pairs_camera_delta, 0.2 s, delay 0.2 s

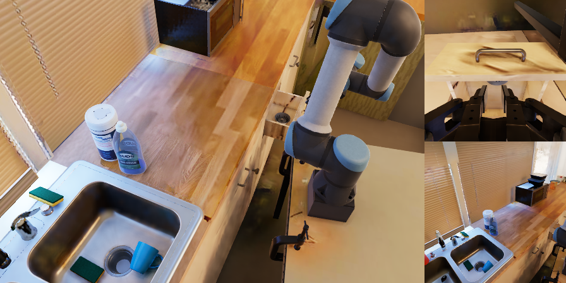R 455 -196 1560, -40 46 79, -41 68 -60, 21. Camera 1268, 0 -66 -75

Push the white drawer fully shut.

position x=+65 y=+71 z=+47 rotation rx=+3.0 ry=-3.8 rz=+3.5
